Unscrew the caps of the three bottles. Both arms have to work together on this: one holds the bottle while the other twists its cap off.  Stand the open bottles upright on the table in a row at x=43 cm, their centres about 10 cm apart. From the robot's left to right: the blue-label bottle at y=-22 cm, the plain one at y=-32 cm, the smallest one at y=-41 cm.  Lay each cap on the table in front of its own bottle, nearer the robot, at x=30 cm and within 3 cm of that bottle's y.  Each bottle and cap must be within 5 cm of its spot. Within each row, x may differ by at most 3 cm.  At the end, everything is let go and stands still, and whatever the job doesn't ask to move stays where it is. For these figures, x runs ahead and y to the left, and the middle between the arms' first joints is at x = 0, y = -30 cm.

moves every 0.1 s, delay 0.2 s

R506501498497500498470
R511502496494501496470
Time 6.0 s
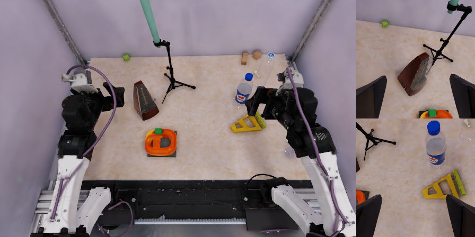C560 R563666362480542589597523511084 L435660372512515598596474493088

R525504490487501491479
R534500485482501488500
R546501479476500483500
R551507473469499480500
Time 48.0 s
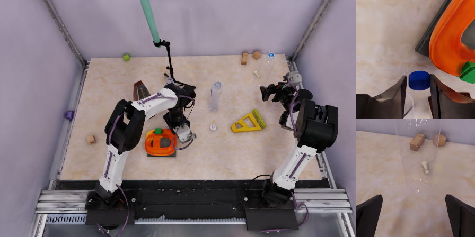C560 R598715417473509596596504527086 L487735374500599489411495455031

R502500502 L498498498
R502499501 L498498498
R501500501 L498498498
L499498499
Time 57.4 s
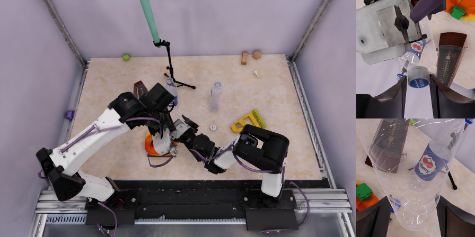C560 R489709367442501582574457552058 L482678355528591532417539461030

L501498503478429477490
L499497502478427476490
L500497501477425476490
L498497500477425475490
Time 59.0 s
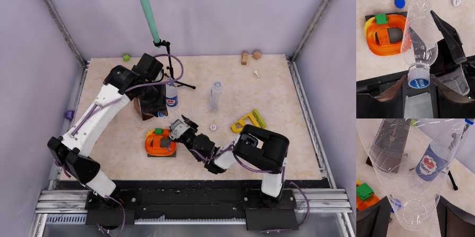C560 R489709367442501581573457553058 L479676357527592530594469510030

L500499495475427475490
L500498495478436478490
R502502501 L500498496481444481490
R502503501 L498495496486461487490
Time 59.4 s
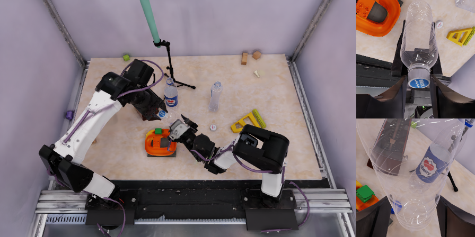C560 R489707366441499581574458553058 L479676356527591530558460571030

R502503501 L497491496491475492490
R502503501 L495484494494486496490
R501504501 L492478492496492499490
R501504501 L493479492498495499490
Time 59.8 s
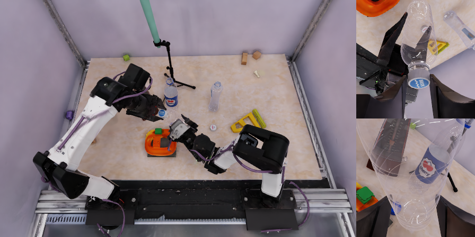C560 R489707366442498581574459553058 L478674355528592529530463588030

R501504500 L495486494498496500490
R501504500 L496495495498497501490
R501504500 L497496497498497501490
R501504500 L498495499499497500490
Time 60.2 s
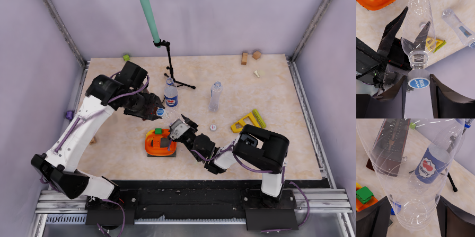C560 R489707367442498581574459552058 L478671354528592528529464589030

R500504500 L498494500500497500490
R500503499 L499495501
R500503500 L499497501
R500502500
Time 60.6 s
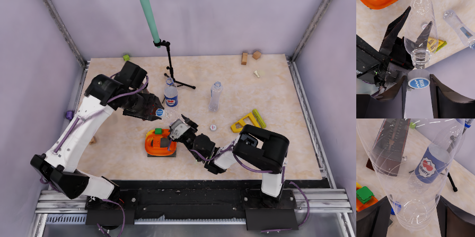C560 R489707367442499581574458553058 L477670353528592528527464589030

hold
hold
hold
hold
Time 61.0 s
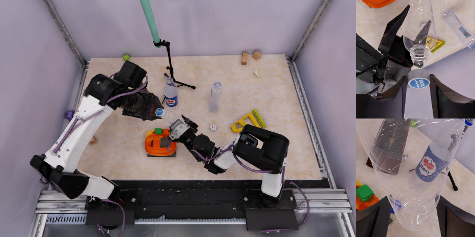C560 R489708366442500581574458553058 L477669353528592528526464590030

R507499503499503503490 L500500501503508503490
R515499506497506505490 L500500502505516506490
R531497514493512510490 L500499502510530511490
R548496522490518515490 L501502502512542515490
R556499535487523519490 L500504500514550519490
R555505544485526522490 L499504499516554520490
R538520553485523520490 L498504498516555521490
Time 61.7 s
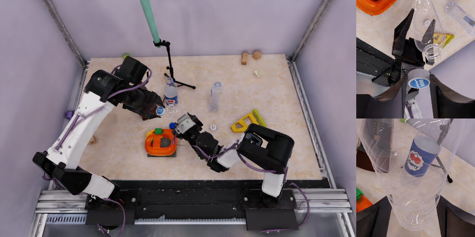C560 R501706375457500590587474541058 L478668354528591529559460570030

R522529559485520518490 L497503497517556521490
R502535558489514515490 L499503497517557521490
R494545552490510510490 L499504497517558522490
R493545535492506506507 L499504497517558522490
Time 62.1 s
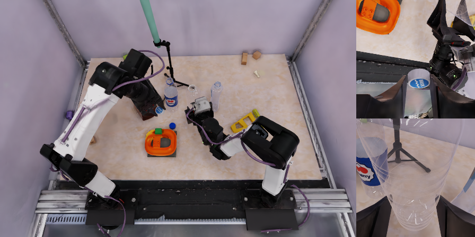C560 R509711394477504597597494523058 L478667355527592530590465526030

R494539524495503503500 L499503498517558522490
R496525513498501502500 L498503498517557521490
R498515508 L498502499517557521490
R499507505 L498503500517557521490
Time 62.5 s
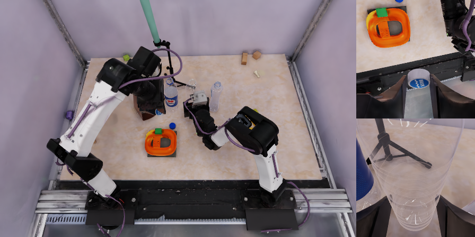C560 R508722401481511598598497520059 L479667354526592530594482472030

R498502504501500503500 L499502500518557521490
R498502504 L500502501518557521490
R498502504 L500502501518557521490
R498502504 L500501501518557520490
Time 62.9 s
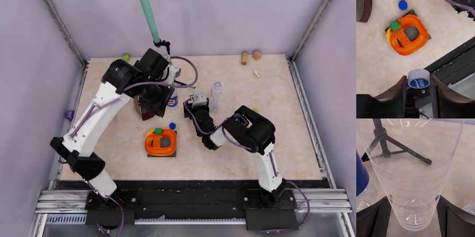C560 R508723401481510598598498519059 L479666353526592531569505428030

R498502503 L499501501517556520490
R498502503501500501514 L498502500517556520490
R498501501501499500510 L497501498518557520490
R498500501501499500507 L497499497518557519490
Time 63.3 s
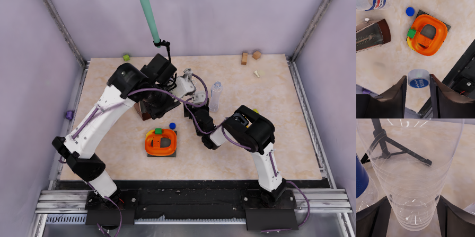C560 R508723402481510598598499519061 L480667353525592530529523407030

L499496498519558518490
R500499500500500500513 L500495500519557517490
R500500500500500499513 L502498501519557517490
R501498495500500499510 L502499501519558517490
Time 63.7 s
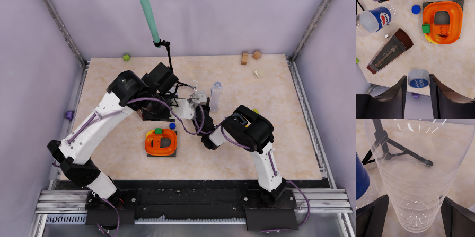C560 R508723402481509598598500519072 L478667351524592531475536410030

R502497490 L503499501518558518490
R505493477 L504498501516552515490
R509488466 L505498500514545513490
R515480452 L509508502509532510490
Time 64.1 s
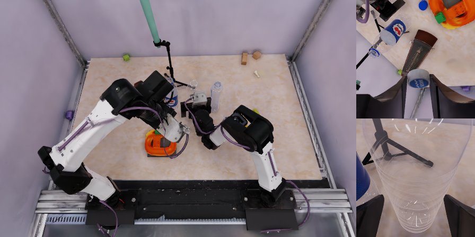C560 R508723402481509598598500519082 L477666351525592532430540441030

R516467447 L512515504504521507490
R530462448501500502500 L520532510499513506490
R544464452 L527545514496510507490
R562470458497500500506 L537566520491508509490
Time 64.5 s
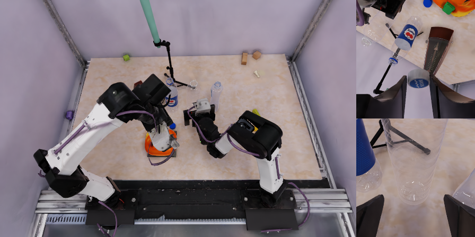C560 R512718387478510597597498522082 L478667352525592532415536461030

R572476461495499499506 L545579525488508511490
R578483468492498497505 L549586526487508510490
R578488472490496495500 L550588526487508509490
R566499478488493493500 L548587524488507508490
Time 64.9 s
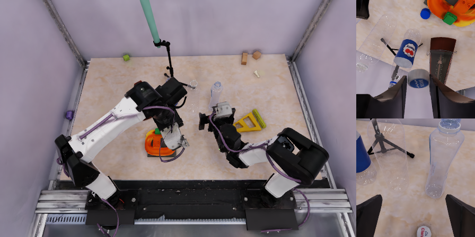C560 R534702377480505598598503520087 L488688360514597521410521462030

R555513481484490491500 L547584523489506507490
R533531486481488489500 L545576522491505505490
R517537490480487490500 L543569519492505503490
R499530492484487493500 L533556512493505502490
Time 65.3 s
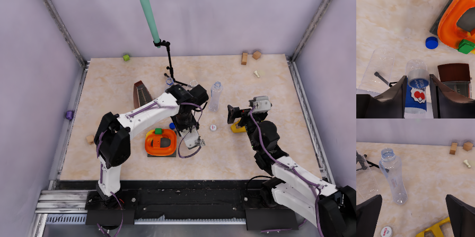C560 R558691375484505599599503516087 L501716369502600509407505462030

R492517493490489496500 L525548505493504502490
R491509494495493497500 L516532498494504501490
R494506495497496498500 L511522495495504500490
R497504497498497498500 L507517493496504499507
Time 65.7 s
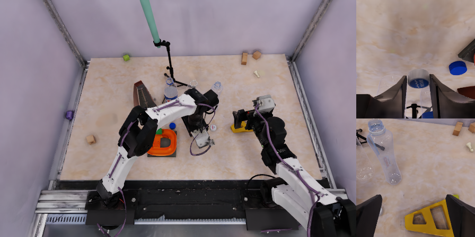C560 R558698373475517595597502525087 L508732374498600504407500463030

R499503497498498498500 L506517492496504499500
R499502498 L505522492496504499500
L503526490495504500500
R500498500 L501526488495504501500
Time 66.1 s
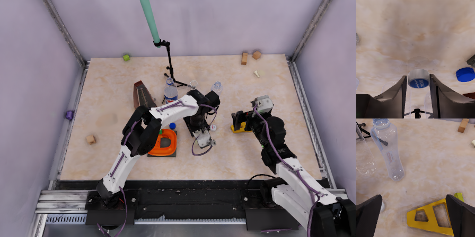C560 R558699373473520594596501528087 L510734375500600505407502463030

R500497500 L499522487494504502500
R500497500 L498518487495503502500
R500498500 L499516487495504502500
L498515487495503502500
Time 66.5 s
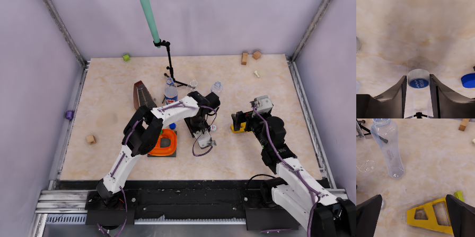C560 R558699372473520594596500528087 L510736375501600505407503463030

L498515486494503502500
L497513487495503502514
L499509491496503501510
L499503495498502501526
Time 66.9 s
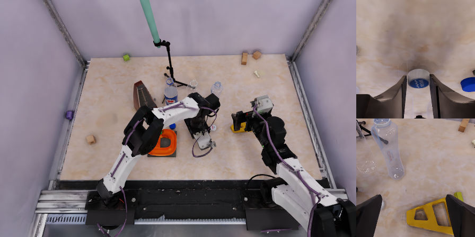C560 R558699372473520594596500528087 L510739373500600503407501464032

L500499499499501500517
L501494500500500499513
L502490501
L502480501502500497500
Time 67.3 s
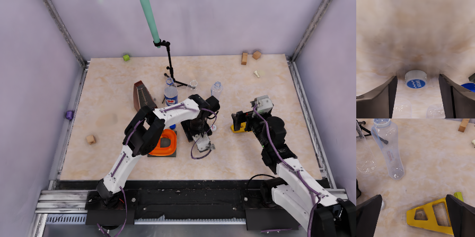C560 R558699372473520594596500528087 L509740372498600501406499466058

L503469502503500495500
L499454500505499493500
L495440498507499492500
L483431491509497490500
L473429486510495490500
L455439478510492491500
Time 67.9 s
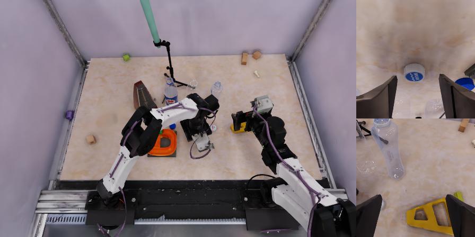C560 R558699372473520594596500528087 L508732371502600503406503466058

L446447476510489491500
L435454476511486492500
L431455479512483492500
L428454484513481491500
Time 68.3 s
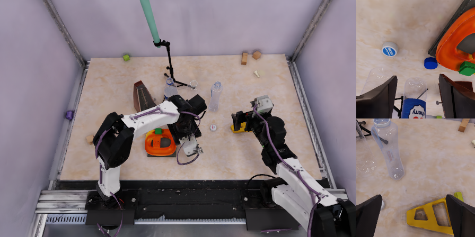C560 R558699372473520594596500528087 L492718359507599507407509464058

L427455486513479491500
L435461489512481493500
L441467489510483495500
L455478491507486498500
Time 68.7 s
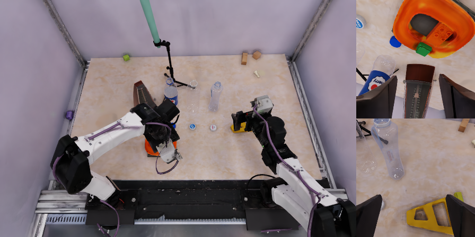C560 R558699372473520594596500528087 L471706352514597520415522452058

L464485493504488499500
L476490497503491500500
L484493500502493500500
L489495501502494500500
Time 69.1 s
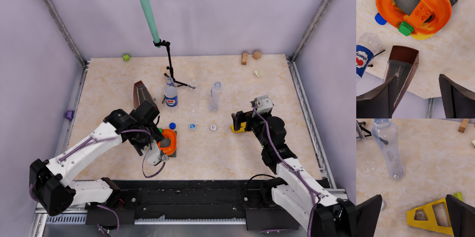C560 R558699372473520594596500528087 L461701349515596525420526446058

L491495502503495500500
L492495502503495500500
L492494502503495500500
L493494502503495500500
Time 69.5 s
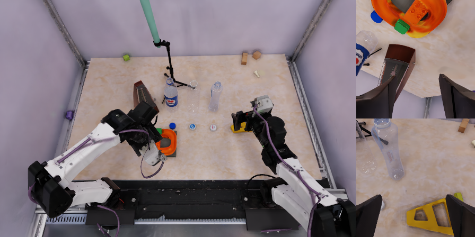C560 R558699372473519594596500528087 L460701349514596525420526445058

L495495502502496500500
L497497501
L499499501
hold
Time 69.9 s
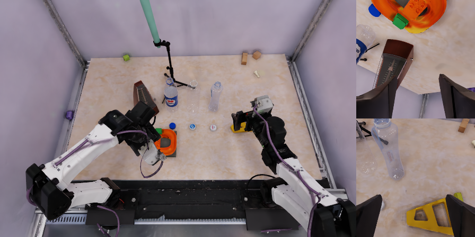C560 R558699372473520594596500528087 L458700349513595527423527443058

hold
L502499501
L502499501
L502499501
hold
L502499501
L501499501
hold
L501499501
L501499501
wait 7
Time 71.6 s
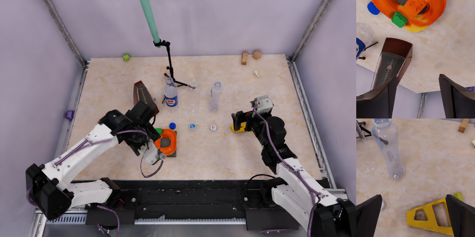C560 R558699372473520594596500528087 L458700349513595528423527442058

hold
hold
hold
hold
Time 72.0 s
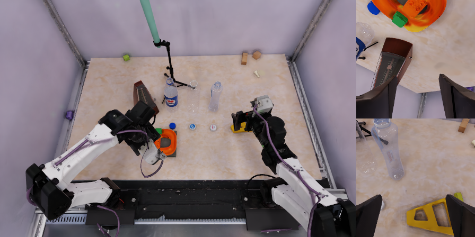C560 R558699372473520594596500528087 L458700349513595528423527442058

done
